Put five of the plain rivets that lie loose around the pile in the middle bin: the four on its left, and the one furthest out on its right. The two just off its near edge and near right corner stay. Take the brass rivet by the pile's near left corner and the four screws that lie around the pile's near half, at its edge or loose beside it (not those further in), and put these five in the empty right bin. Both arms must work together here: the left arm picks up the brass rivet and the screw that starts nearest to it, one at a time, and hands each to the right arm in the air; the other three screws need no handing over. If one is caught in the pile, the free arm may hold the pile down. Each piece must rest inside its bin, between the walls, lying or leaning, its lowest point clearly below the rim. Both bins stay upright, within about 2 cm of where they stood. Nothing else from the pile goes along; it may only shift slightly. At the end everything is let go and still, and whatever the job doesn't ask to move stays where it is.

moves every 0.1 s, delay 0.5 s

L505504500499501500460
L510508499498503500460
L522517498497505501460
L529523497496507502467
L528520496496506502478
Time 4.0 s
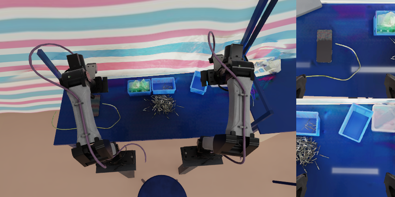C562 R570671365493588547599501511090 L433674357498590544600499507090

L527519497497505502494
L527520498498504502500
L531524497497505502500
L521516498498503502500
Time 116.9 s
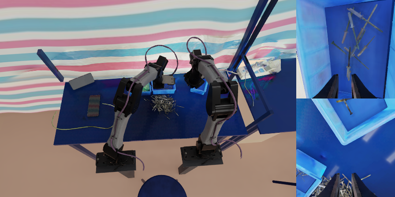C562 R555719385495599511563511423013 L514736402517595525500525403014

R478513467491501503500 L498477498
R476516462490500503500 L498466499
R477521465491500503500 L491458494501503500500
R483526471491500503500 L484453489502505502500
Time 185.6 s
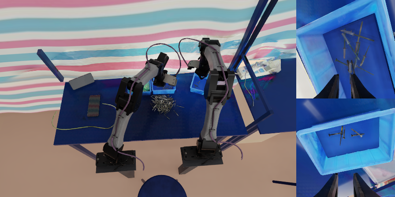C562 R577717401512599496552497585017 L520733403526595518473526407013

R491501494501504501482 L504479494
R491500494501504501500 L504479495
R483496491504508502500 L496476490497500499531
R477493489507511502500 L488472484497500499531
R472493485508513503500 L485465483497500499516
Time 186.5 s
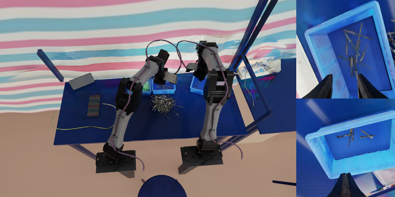C562 R574720397512599493555499583000 L519727402525595516472523407036

R461499485510521506500 L464501473493503502500
R461499484510521506500 L466499474494503501500
R461498483510522506500 L466498473494503501500
R461498484510522506500 L465498473494503500500
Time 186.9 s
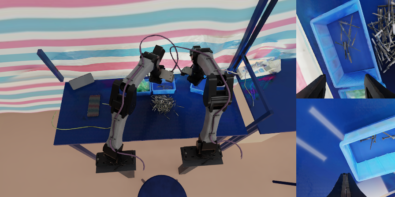C562 R564720388510599496565497576000 L512717397525595516473523407043

R461499484509522507500 L465499473494503501500
R461500484509522507500 L465500472493503501500
R461500484509523507500 L465500472493503501500
R461500484509523507500 L465501472493503501500
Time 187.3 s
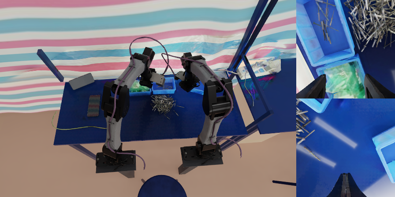C562 R552721379506600499576496565000 L499716390522597510472516405043

R461499484509523507500 L465501471492503501500
R461499484509523507500 L465501470492503501500
R462499484509523507500 L465501470492503501500
R463501485509525507500 L464501468492503501500
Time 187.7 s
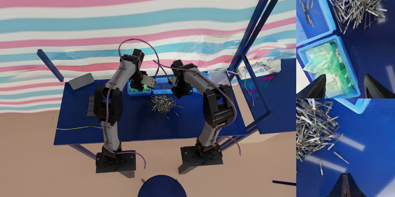C562 R540722370503600504586495551000 L486713383519598506471512405043

R465503486510526507500 L464501469492504502500
R475502493509523506500 L474502474493504502500
R481507497508520505500 L482504479494504501500
R484510501508518505500 L489506483494503501500
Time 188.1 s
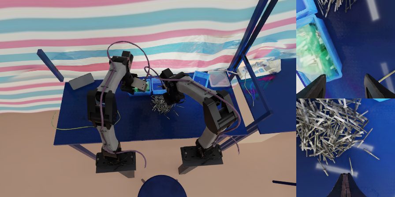C562 R527723361500600509593497536000 L474712376517598502470507405043

R486513502508516504500 L491506485494502501500
R487510503507512504500 L493506487495501501500
R491510507506509503500 L496506489495501500500
R494511510505507503500 L498505490496501500500
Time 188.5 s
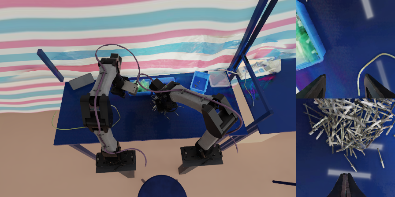C562 R517725352498599514598499520000 L463710370516599498469503405043

R496512509504506502500 L499505490496501500500
R496513508504505501500 L499506491496500500500
R496510508503504500500 L500506491496500500500
R497510508503503500500 L500506491496500500500
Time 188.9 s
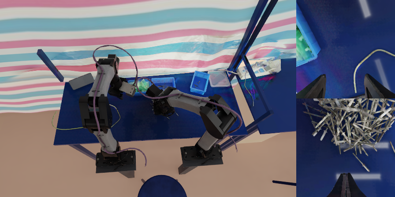C562 R514729350497598518600501508000 L461710368515599496468501405043

R497510508503502500500 L499506491496500500500
R498511508503502500500 L499506491496500500500
R499510507 L500506491496500500500
R498507507 L500506491496500500500
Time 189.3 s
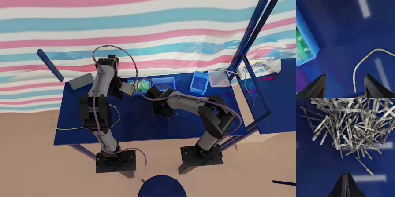C562 R514732351496598520600503503000 L460710368515599496467501406043

R498505507 L500506491496500500500
R498504507 L499506491496500500500
R499504506 L499506491496500500500
R499504506 L500504493497500500500
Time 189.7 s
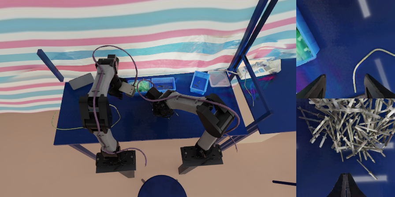C562 R513734351496598520600504502000 L460710368515599496467501406043

R500504506 L500503495
R500504506 L500503495
R500504506 L500503495
R500504506 L500503495
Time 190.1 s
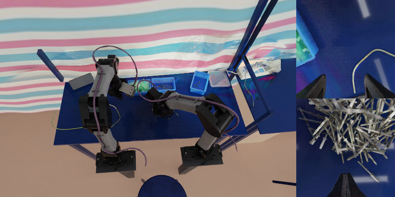C562 R513735351496598521600504502000 L460710367515599495467500406043

R500504506 L500503495
R500503505 L500503495
R500501503 L500502496
R500500502 L500501498
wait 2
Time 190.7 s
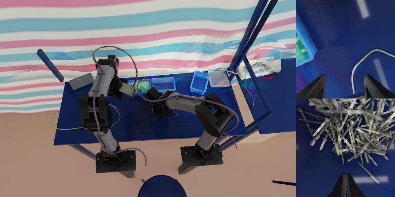C562 R513735352496598521600504502000 L460711367515599494467499406043

hold
hold
R499502500499500499500
R497505500
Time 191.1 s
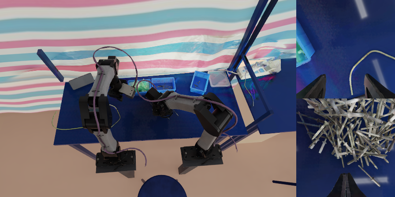C562 R513736352497597522600503501000 L460711366515599493467498406043

R496506500
R494505501499500499500
R492504501
R492503502499499499500
R492501504
R492499505
R493499505
R493500505
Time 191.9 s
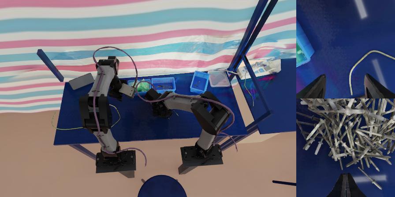C562 R513739352499598520600501500000 L460711366515599493467498406043

R494501505
R494502505
R495500504
R496500503
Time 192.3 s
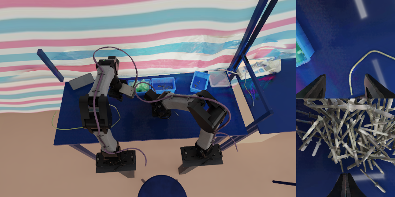C562 R513741352501598519600499501000 L460711366515599493467498406043

R496499503
R497499502
R497498502
R497498502
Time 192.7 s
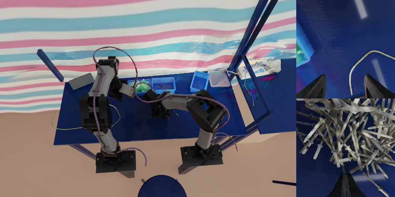C562 R512742352500598519600500501000 L460711366515599493467498406043

R497498502
R497498502
R497498502
R497498502
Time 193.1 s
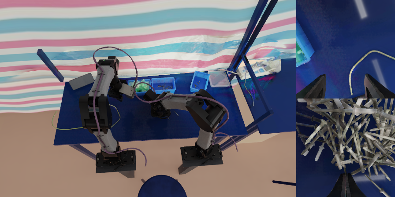C562 R512742353500598519600500501000 L460711366515599493467498406043

R497498502
R498498501
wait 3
R502499500
R503499501
R505500501
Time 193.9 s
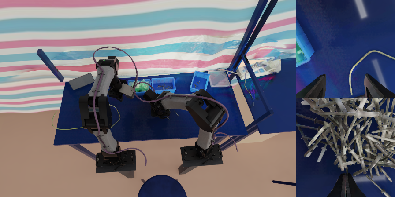C562 R511742353499598520600500501000 L460711366515599493467498406043

R506500501
R508500501
R509500501
R510500500
R510500500
R509499500
R509498501
R508498499
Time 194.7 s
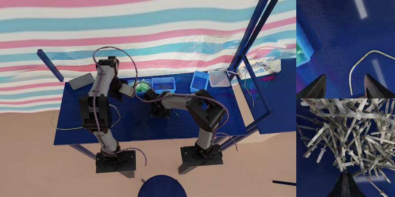C562 R512742354500598520600500502000 L460711366515599493467498406043

R507498499
R505498498
R505498498
R505498498
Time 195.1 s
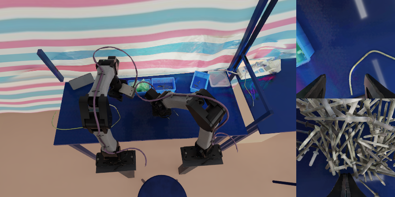C562 R513742354500598519600499502000 L460711366515599493467498406043

R505498498
R505498498
R505498498
R504499498
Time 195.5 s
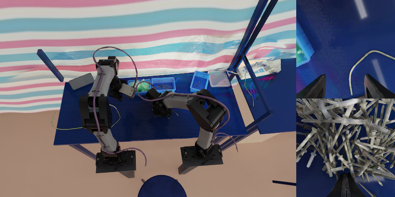C562 R514742354500598520600499502000 L460711366515599493467498406043

R501499498
hold
hold
R499499499
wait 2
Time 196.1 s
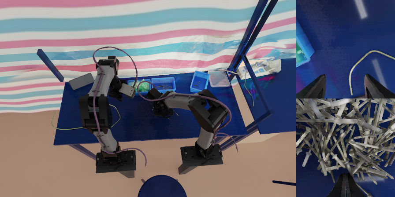C562 R516742354500598520600500501000 L460711366515599493467498406043

hold
hold
hold
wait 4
R499500498
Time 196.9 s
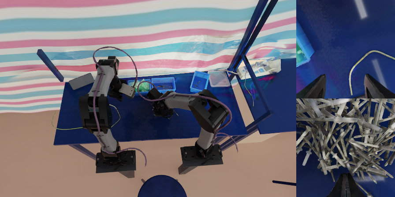C562 R515742354499598520600500502000 L460711366515599493467498406043

R498499496
R497495495
R496491495
R496485495
R495480495
R495483498
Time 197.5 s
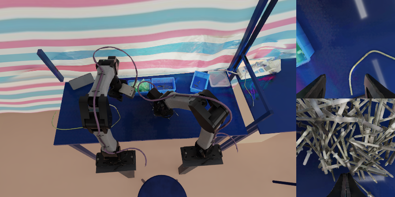C562 R515742354499598520600500502000 L460711366515599493467498406044

R495488500
R497494500
R497496500
R495496501
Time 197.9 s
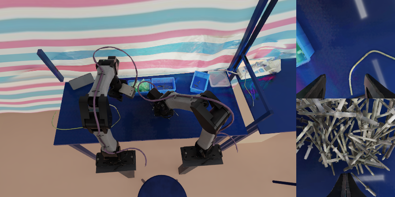C562 R516740353499598519600500502000 L460711366515599493467498406044

R495496502
R494496502
R494496502
R494496502
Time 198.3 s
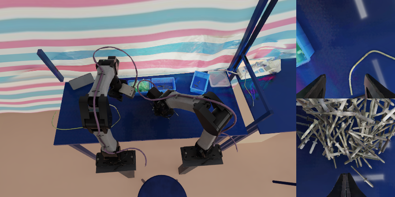C562 R516737352499598519600500502000 L460711366515599493467498406044

R494496502
R494496502
R495497502
R498499501
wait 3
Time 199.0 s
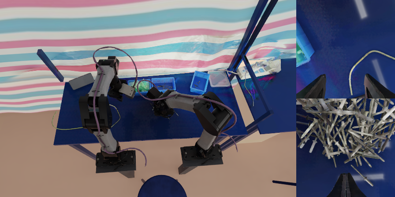C562 R515736352499598519600500502000 L460711366515599493467498406044

hold
hold
hold
hold
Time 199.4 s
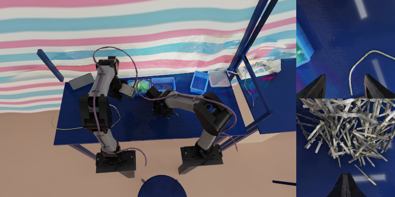C562 R514735352499598520600501501000 L460711366515599493467498406044

hold
R498503501498500500522
R496504501496500500522
R495504501496500501515
R495505500494500501500
R495505499493500501500
R494505498493500501500
R495505497493500501500
R495506497492500502500
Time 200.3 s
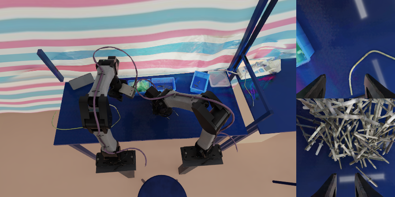C562 R513736353500598519600500501021 L460711366515599493467498406044

R496505498493500502500
R498506498494500501500
R501507497496500501500
R501508498497500501500
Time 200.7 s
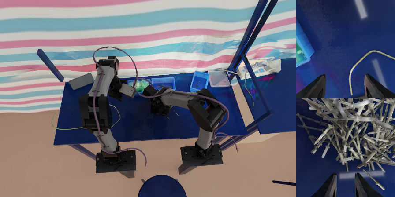C562 R511737354500599515600500501021 L460711366515599493467498406044

R502509498
R503511497
R502512497
R503511497
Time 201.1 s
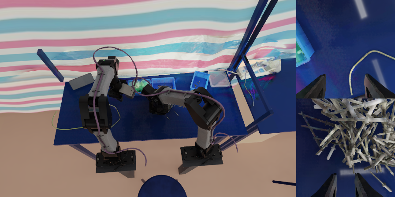C562 R509739354499599511600500501021 L460711366515599493467498406044

R504509496
R504507496
R504506496
R504506496
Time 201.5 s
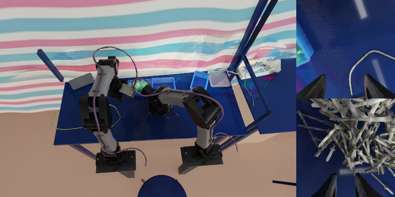C562 R509740354500599510600500501021 L460711366515599493467498406044

R504506496
R503505497
R502503498
hold
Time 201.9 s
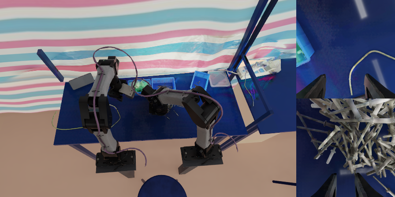C562 R509741354500599510600500501021 L460711366515599493467498406044

hold
hold
hold
R501501501
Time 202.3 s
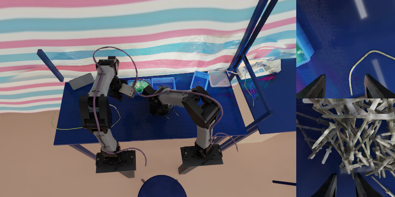C562 R510742353499600509600501501021 L460711366515599493467498406044

R501502502
R501502502
R500502502
R501501501500500500510
R501501501500500500510
R500500500500500500505
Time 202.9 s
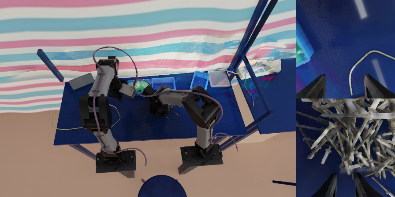C562 R510742353499600508600501501021 L460711366515599493467498406044

R500500500
hold
hold
R501499501
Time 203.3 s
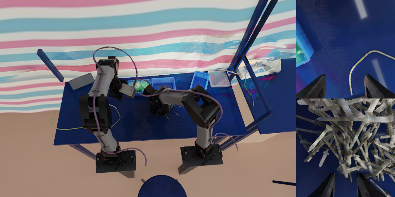C562 R510743354499600508600501501027 L460711366515599493467498406044

R502498501
R504498501
R505498501
R506498501
R507498502
R507498501
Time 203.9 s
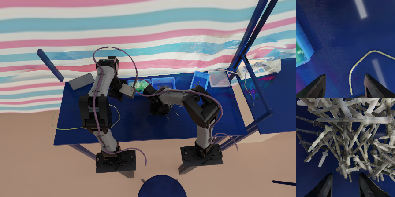C562 R510743354499600508600501501030 L460711366515599493467498406044

R506498501
R505498500
R505498500
R503497499
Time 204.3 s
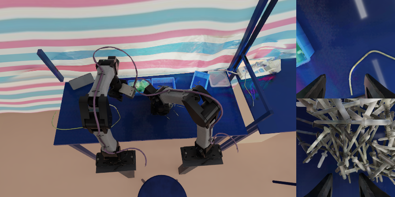C562 R511743354498600507600502501030 L460711366515599493467498406044

R502496497
R501491495
R500486493
R501477493
R501469494
R500471496
R498477500503501501500
R498485501
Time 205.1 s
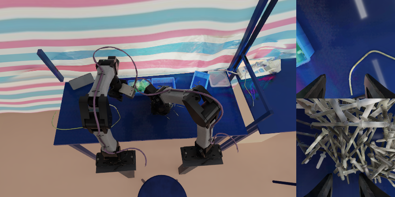C562 R511743354498600507600502501030 L460711366515599493467498406044

R497488501
R497488502
R497488502
R496488502503500501500
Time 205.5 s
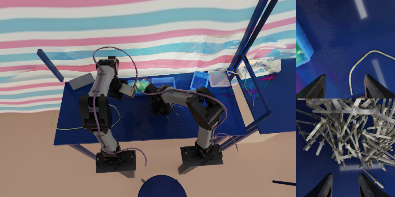C562 R512738352499600506600501501030 L460711366515599493467498406044

R496488502503500501500
R496488502503500501500
R496488502503500501500
R496488502503500501500
R497489503503501501500
R497491503
R499496502
hold
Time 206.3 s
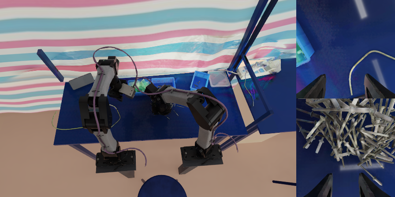C562 R512738352499600506600501501030 L460711366515599493467498406044

hold
hold
R501497502500498499488
R503495502500496499488
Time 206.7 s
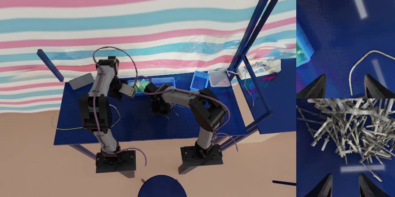C562 R512735352498600508600502501030 L460711366515599493467498406044

R507490504500489499493
R512487506500483499500
R516484508500477499500
R520484511500473499500
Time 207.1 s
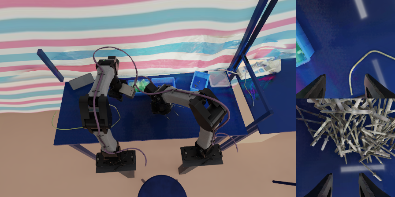C562 R512735352498600508600502501027 L460711366515599493467498406044

R523488511500470498500
R524492510499469498500
R525495510499468498500
R526497510498467498500
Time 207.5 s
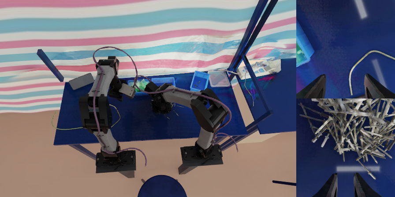C562 R513732353498600508599501511018 L460711366515599493467498406044

R526498509498466499500
R525499508498466499500
R524500507498466499500
R522501506497466499500
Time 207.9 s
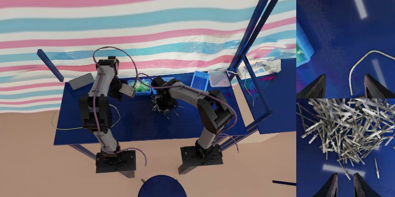C562 R521728357499600508594498534018 L460711366515599493467498406044

R520503505497466499500
R518504504497466500500
R518508505497466500500
R519512506497467500500
